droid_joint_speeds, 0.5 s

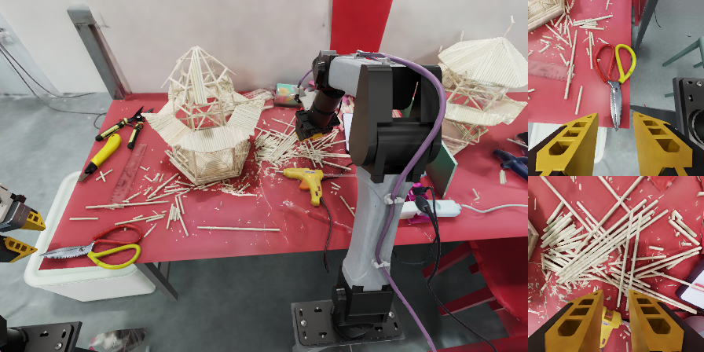R joints -2 120 96 -53 -5 -16, 453 -309 73, 23 8 -97, 26 -97 -2, 26. L joints 26 81 46 -72 34 118, 180 295 88, 3 -61 -79, -100 -7 1, 40. Camera -83 -118 589, 61 -8 -79, -9 -100 4

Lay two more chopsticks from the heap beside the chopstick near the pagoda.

[0.00, 0.11, 0.17, -0.04, 0.03, 0.11, 0.70, 0.00, 0.00, 0.00, 0.00, 0.00, 0.00, 0.57]
